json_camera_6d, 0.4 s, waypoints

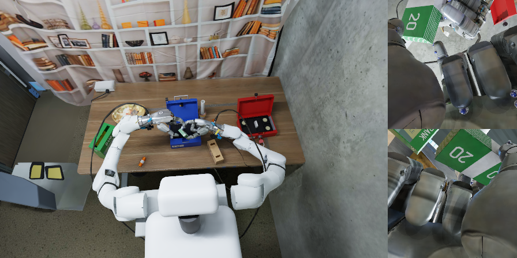R -42 26 1206, -77 61 -17, 63 70 -34, 47, tips -59 -132 237, -59 -191 236, -27 -142 136, -6 -143 132, 16 -145 129. L -73 9 1172, 68 60 41, 64 -76 5, 44, tips -52 142 228, -51 197 229, -21 153 128, 0 156 123, 20 157 118. Camera 1345, -1 -47 -88
{"right": {"position": [-0.042, 0.026, 1.206], "rotation": [0.090, 0.371, 0.924, 0.626, 0.701, -0.342], "gripper": 0.047, "thumb": [-0.059, -0.132, 0.237], "index": [-0.059, -0.191, 0.236], "middle": [-0.027, -0.142, 0.136], "ring": [-0.006, -0.143, 0.132], "little": [0.016, -0.145, 0.129]}, "left": {"position": [-0.073, 0.009, 1.172], "rotation": [-0.348, -0.229, 0.909, 0.642, -0.764, 0.053], "gripper": 0.044, "thumb": [-0.052, 0.142, 0.228], "index": [-0.051, 0.197, 0.229], "middle": [-0.021, 0.153, 0.128], "ring": [0.000, 0.156, 0.123], "little": [0.020, 0.157, 0.118]}}

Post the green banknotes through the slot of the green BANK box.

{"right": {"position": [-0.042, 0.026, 1.206], "rotation": [0.090, 0.370, 0.925, 0.625, 0.702, -0.342], "gripper": 0.000, "thumb": [-0.059, -0.132, 0.237], "index": [-0.059, -0.191, 0.236], "middle": [-0.027, -0.142, 0.137], "ring": [-0.006, -0.143, 0.132], "little": [0.016, -0.145, 0.129]}, "left": {"position": [-0.061, 0.019, 1.178], "rotation": [-0.345, -0.226, 0.911, 0.641, -0.766, 0.052], "gripper": 0.046, "thumb": [-0.052, 0.143, 0.228], "index": [-0.051, 0.196, 0.229], "middle": [-0.021, 0.153, 0.127], "ring": [0.000, 0.156, 0.123], "little": [0.020, 0.157, 0.118]}}
